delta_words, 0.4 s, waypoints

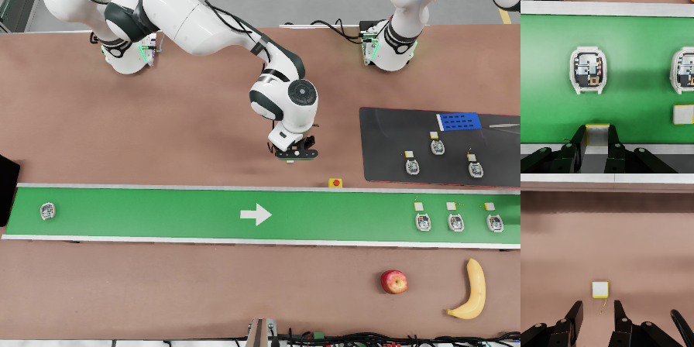R 91 979 428, 0 100 0, -100 0 -2, 38. L 819 943 246, -3 100 -1, -100 -3 0, 26. Camera 1055, -1 94 33, 100 2 0

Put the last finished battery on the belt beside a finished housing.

R right 0 tipaway 0 open 1 L right 9 down 15 near 14 tipaway 1 ccw 1 tipright 2 close 26
